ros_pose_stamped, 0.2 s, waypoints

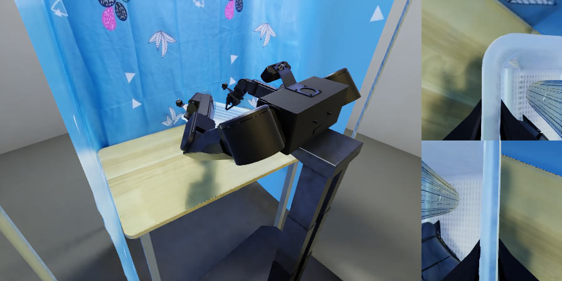R 581 -296 132, 35 34 -87, 29 -92 -25, 17. L 585 -44 127, 41 -11 -90, 31 -91 26, 17. Camera -283 568 739, 63 -53 -56, -65 -76 0
right_pose: {position: {x: 0.5810, y: -0.2963, z: 0.1321}, orientation: {x: -0.960, y: -0.121, z: -0.202, w: 0.154}}
right_gripper: {position: 0.0171}
left_pose: {position: {x: 0.5850, y: -0.0442, z: 0.1271}, orientation: {x: 0.958, y: 0.184, z: 0.198, w: 0.096}}
left_gripper: {position: 0.0167}

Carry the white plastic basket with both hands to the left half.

right_pose: {position: {x: 0.5830, y: -0.2785, z: 0.1336}, orientation: {x: -0.960, y: -0.121, z: -0.202, w: 0.155}}
right_gripper: {position: 0.0000}
left_pose: {position: {x: 0.5909, y: -0.0289, z: 0.1300}, orientation: {x: 0.958, y: 0.179, z: 0.201, w: 0.097}}
left_gripper: {position: 0.0000}
